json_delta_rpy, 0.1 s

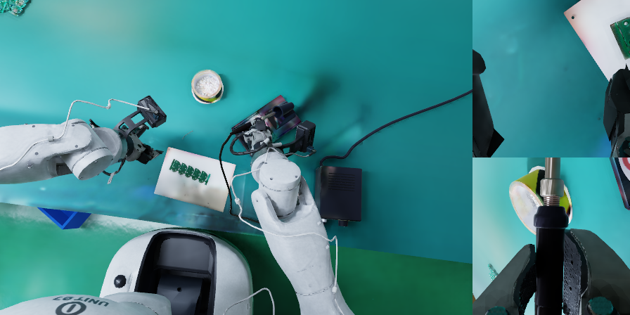R 503 -212 140, 70 21 -68, -68 -11 -73, 14. L 431 55 97, 28 -25 -92, -67 -74 0, 59. Camera 275 -190 945, 17 2 -99, 12 -99 0

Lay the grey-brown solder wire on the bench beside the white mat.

{"right": {"position": {"x": 1.6, "y": -1.4, "z": -2.1}, "grip": 0.00}, "left": {"grip": 0.50}}
